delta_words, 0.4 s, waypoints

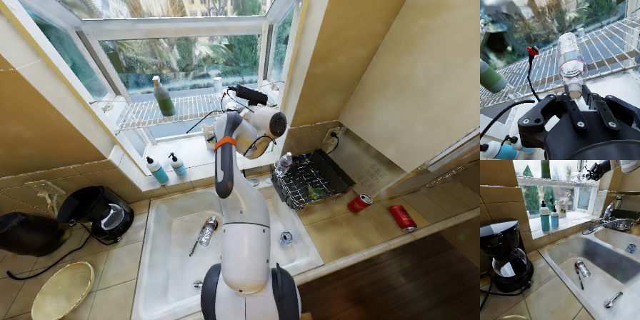R -33 357 635, -41 37 84, 88 40 25, 31. Camera 723, 0 74 67, 100 0 0

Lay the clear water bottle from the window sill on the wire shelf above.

R left 1 down 11 away 6 tipaway 0 close 31
